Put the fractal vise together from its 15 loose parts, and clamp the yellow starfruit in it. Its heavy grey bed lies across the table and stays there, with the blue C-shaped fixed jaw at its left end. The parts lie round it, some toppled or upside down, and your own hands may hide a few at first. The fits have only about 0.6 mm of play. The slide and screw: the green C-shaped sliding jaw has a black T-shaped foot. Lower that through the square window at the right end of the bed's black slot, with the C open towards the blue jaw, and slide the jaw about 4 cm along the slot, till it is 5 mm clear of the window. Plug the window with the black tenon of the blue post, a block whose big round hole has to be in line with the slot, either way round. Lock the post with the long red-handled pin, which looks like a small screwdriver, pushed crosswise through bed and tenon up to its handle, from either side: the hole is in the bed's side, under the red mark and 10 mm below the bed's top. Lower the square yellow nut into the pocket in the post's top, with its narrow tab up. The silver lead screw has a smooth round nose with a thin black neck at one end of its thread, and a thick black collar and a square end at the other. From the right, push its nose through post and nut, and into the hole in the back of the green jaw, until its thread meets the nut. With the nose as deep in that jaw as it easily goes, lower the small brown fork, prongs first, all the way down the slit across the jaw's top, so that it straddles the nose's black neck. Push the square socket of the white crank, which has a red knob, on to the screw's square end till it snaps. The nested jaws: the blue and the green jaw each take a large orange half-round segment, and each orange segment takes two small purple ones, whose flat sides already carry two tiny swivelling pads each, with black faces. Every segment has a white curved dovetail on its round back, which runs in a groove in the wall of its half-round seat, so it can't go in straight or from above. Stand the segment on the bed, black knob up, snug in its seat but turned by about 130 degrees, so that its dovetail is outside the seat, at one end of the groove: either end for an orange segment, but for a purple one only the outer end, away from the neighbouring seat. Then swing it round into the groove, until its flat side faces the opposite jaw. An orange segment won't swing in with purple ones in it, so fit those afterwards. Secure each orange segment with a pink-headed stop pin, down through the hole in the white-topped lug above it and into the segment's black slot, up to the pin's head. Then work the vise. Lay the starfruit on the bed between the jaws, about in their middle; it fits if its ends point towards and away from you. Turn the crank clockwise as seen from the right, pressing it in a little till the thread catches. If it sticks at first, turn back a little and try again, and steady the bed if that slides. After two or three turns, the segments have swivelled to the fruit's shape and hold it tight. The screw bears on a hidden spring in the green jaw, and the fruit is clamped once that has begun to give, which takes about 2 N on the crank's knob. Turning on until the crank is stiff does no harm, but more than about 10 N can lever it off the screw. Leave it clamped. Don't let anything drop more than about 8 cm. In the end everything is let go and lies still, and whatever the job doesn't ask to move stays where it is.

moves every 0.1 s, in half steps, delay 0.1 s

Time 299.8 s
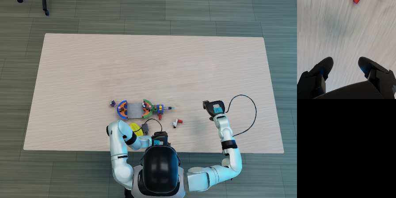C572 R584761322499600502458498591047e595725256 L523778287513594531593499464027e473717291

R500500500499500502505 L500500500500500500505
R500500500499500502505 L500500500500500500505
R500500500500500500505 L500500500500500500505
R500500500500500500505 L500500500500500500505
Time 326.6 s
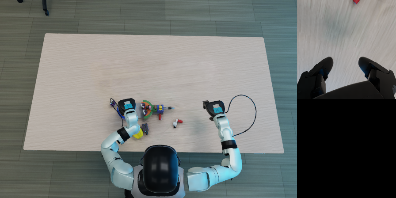C572 R584762322499600502458498591048e595725256 L477769326495600493497507600023e460740274

L407490565515562532508
L408516561514558530507
L426546549510546522506
L436564537507534517505
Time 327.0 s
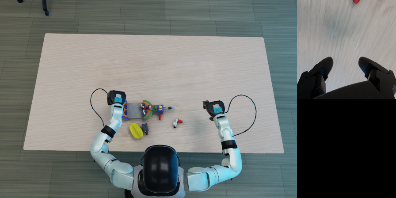C572 R584762322499600502458498591048e595725256 L459769337472596509532500595027e451734272

L462558523505518507505
L477544512502508501505
L486520507502502501505
L492504503501500498505
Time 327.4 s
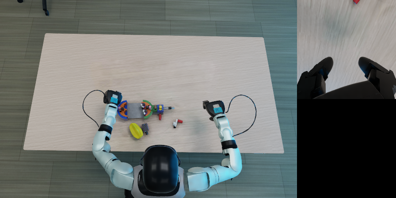C572 R584762322499600502458498591048e595725256 L453778341468594515543500590027e452735273

L497496503501500498505
L500494503501500498505
L497494503501498498505
L497494503501498498505
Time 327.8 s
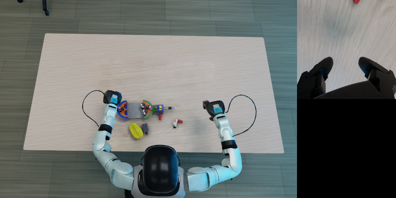C572 R584762322499600502458498591048e595725256 L453779341468594515544501590027e453735274

L497494503501498498505
L499496502501498498505
L499498502501498498505
L500498500500498497505
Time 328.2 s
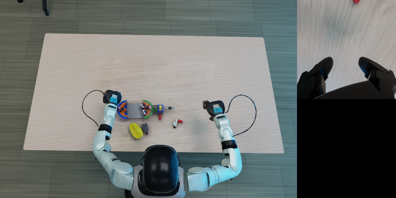C572 R584762322499600502458498591048e595725256 L452778341468593515544500590027e453735274

L500500500500500497505e492474512
L500500500500500500505e492448525
L500506497500500500505e498434536
L496522486494498500505e511436539
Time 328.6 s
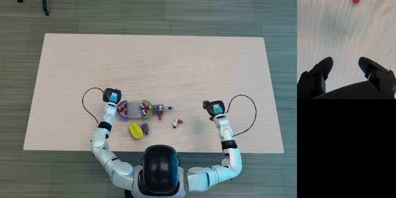C572 R584762322499600502458498591048e595725256 L454776343469593519545497589027e452730276

L485518484493494502505e517446536
L467504490498490506505
L465488501506490505505
L477472517513494503505
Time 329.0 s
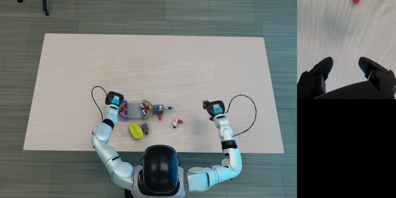C572 R584762322499600502458498591048e595725256 L454782339470595512545503589027e454723281

L486472519511496502505
L491480513506496502505
L492490503502498501505
L492498501500498503505
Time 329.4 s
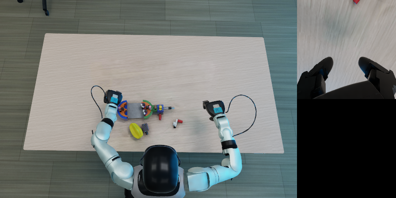C572 R584762322499600502458498591048e595725256 L453778342469594516544499590027e454722282

L497500500499500502505
L500500500500500500505
L502498501500500500505
L501500498500500500505
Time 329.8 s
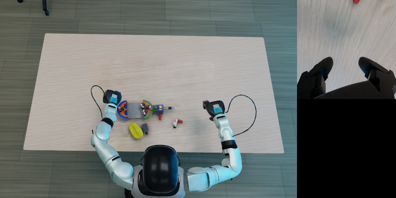C572 R584762322499600502458498591048e595725256 L453778342469594516544499590027e454721282

L501500498500500500505
L501500498500500500505
L499500502500500500505
L499500502500500500505
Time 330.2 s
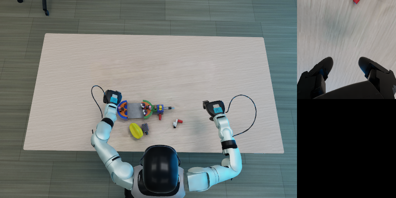C572 R584762322499600502458498591048e595725256 L453778341469594516544500590027e454721282

L497504500500500500505
L498510499500500500505
L497524500500498500505
L496536499499498502505
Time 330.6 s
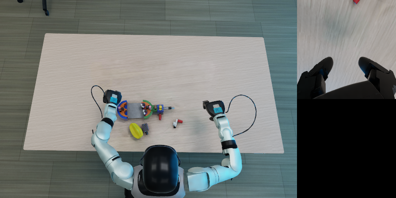C572 R584762322499600502458498591048e595725256 L453779342468594516544499590028e455722282

L497532500500500500505
L490518502
L493510502
L497506500
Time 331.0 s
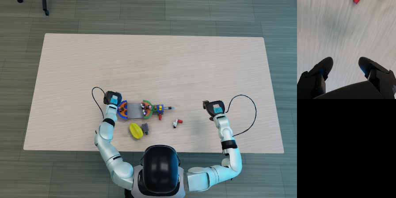C572 R584762322499600502458498591048e595725256 L452784342468593516544500590028e457726282

L498504499498498499471
L500504497498498499471
L497504497498498499482
L500504497500500500494
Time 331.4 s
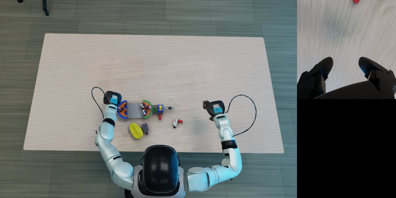C572 R584762322499600502458498591048e595725256 L452784342468594516543500590010e457726282

L500502497500500500494
L500502497500500500494
hold
hold
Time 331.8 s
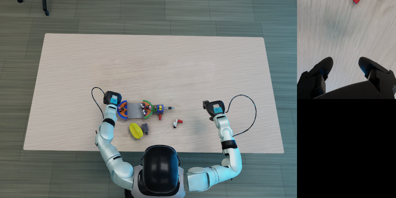C572 R584762322499600502458498591048e595725256 L452784342468593516543499590010e457726282

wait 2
L500496500
L500490500
L500472500
L502456504
